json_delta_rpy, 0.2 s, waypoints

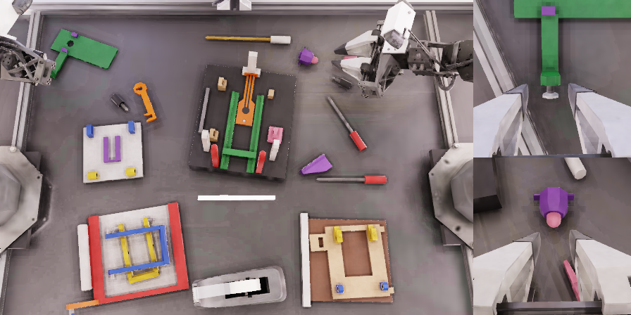R 275 -215 51, 31 81 -50, 93 -36 -1, 23. L 257 387 62, 36 -14 -92, -36 -93 0, 31. Camera -161 14 798, 30 -2 -96, -1 -100 1

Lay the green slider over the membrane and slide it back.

{"right": {"position": {"x": 0.0, "y": 0.0, "z": 0.1}, "rotation": {"roll": -0.4, "pitch": -0.4, "yaw": -0.1}, "grip": 0.37}, "left": {"position": {"x": 1.8, "y": -3.8, "z": -16.8}, "rotation": {"roll": 0.1, "pitch": 0.1, "yaw": 0.0}}}
